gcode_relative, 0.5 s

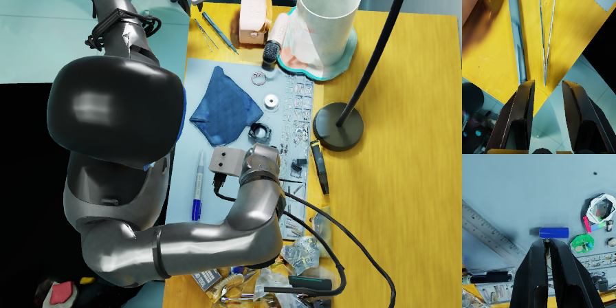R 202 33 42, -4 0 -100, 22 97 -1, 4. L 45 417 50, 20 -29 -94, -82 -57 0, 22. Camera 165 -155 915, -2 27 -96, 100 6 0

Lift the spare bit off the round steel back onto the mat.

T1 G91 G1 X-23.2 Y-5.1 Z-5.3 A0.0 B0.0 C0.0 S0.0
T2 G91 G1 X0.0 Y0.0 Z0.0 A0.0 B0.0 C0.0 S23.0
